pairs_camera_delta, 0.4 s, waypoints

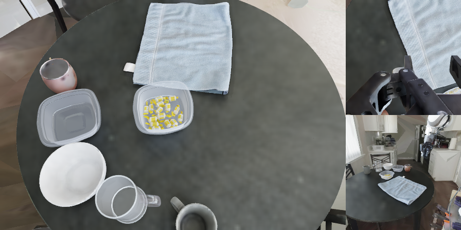R -66 -583 637, 3 57 82, 89 35 -28, 48. Camera 655, 0 -45 -89

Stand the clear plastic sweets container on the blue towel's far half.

position x=+16 y=+177 z=-11 rotation rx=-1.5 ry=+15.6 rz=+19.6 grip=-1
